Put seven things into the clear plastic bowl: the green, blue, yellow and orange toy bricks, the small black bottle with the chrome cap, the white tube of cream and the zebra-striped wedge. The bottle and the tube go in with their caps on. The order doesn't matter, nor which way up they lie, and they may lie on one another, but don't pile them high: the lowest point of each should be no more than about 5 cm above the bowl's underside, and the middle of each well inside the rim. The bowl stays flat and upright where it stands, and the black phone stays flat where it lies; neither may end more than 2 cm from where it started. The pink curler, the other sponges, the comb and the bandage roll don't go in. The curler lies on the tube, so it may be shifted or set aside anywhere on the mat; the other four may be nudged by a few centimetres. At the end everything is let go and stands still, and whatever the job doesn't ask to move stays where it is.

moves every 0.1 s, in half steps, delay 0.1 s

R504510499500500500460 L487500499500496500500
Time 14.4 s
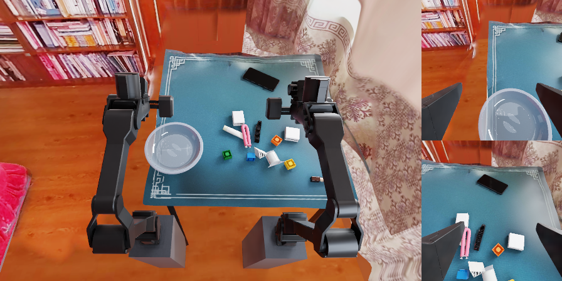C560 R567661377500564577600499501087 L452661379499565576600502499087

R508518500500500500461 L475500500500492500500
R516544498493492498476 L450502497500484500500
R520562497490484494500 L432502495500478500500
R526592497474464486508 L413500490500472500500
R527612499459446480500 L403498484500470500500
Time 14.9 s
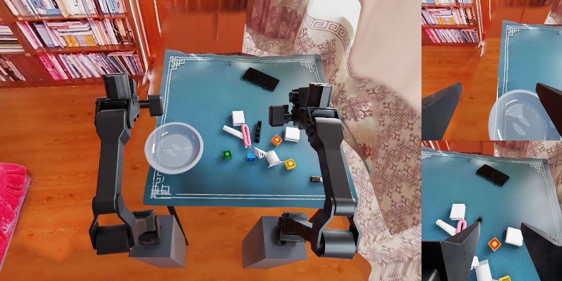C560 R571675377495571570599496512045 L439662378488565575599502513087

R522624498450432476500 L392498475500466500500
R515628500446428475500 L392498469500464500500
R507618504453436479500 L399498463500466500500
R502610508460446482500 L402500460500466500500
R498590509474466488500 L415500459500470500500
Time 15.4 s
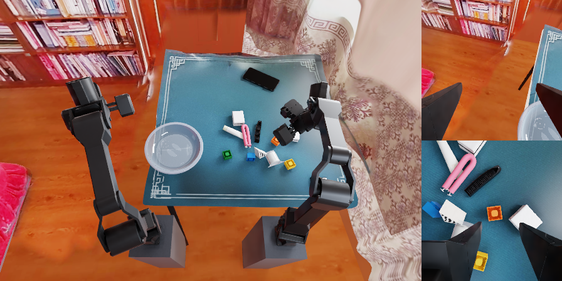C560 R574703376480593530578497563045 L415662371468565569592503539087

R494572510486480493500 L427500459502474499500
R496544507495492497500 L451500470502482499500
R496528507 L468498480500488500500
R499510502 L487498491
R500504500 L496498499
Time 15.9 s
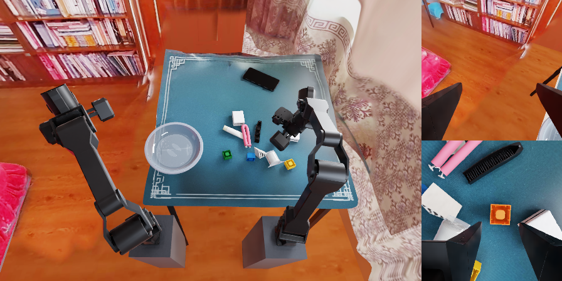C560 R573716377481597518568500573045 L401662363457565563584503555087

hold
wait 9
R498512507
R497524511500502500500
R495542514500504500500
R491554513
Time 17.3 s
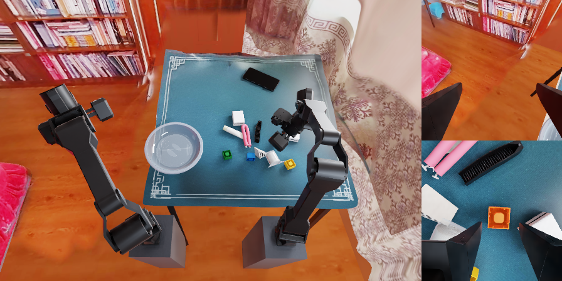C560 R572721379482597518569499572045 L401662363457565563584503555087

R492546508
R495530505
R497512505502502499495
R500506500500502500495
R499502498500502500490
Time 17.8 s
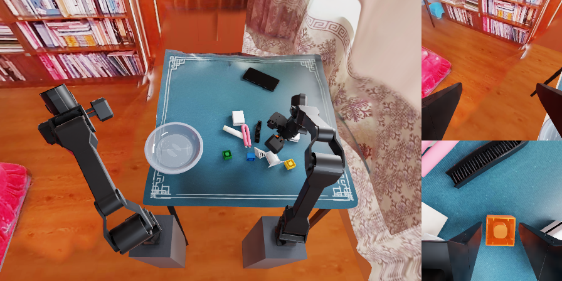C560 R571728380482597519570499571036 L401662363457565563584503555087

R500500500500500500490
R500500500500500500490
R501500502500500500490
R500502500498500501495
R500500500500500500490
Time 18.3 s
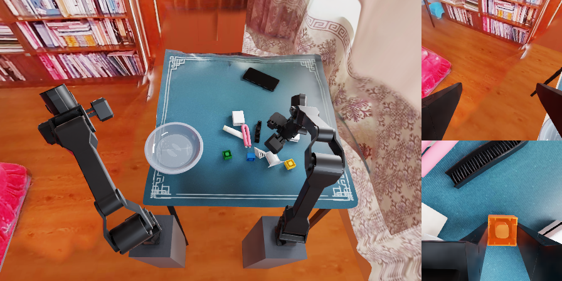C560 R571728380482597519570499571029 L401662363457565563584503555087

R500500500500500500490
R500502500500500500495
R500500500500500500490
R498500501500500500495
R501500502500500500495
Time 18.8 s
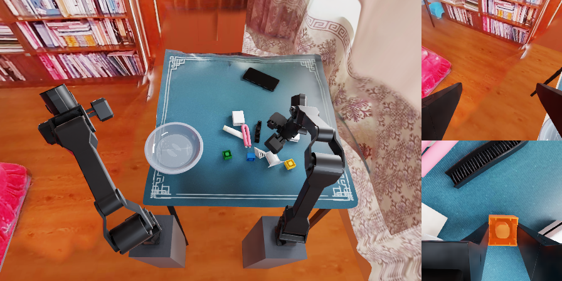C560 R571728380482597519570499571027 L401662363457565563584503555087

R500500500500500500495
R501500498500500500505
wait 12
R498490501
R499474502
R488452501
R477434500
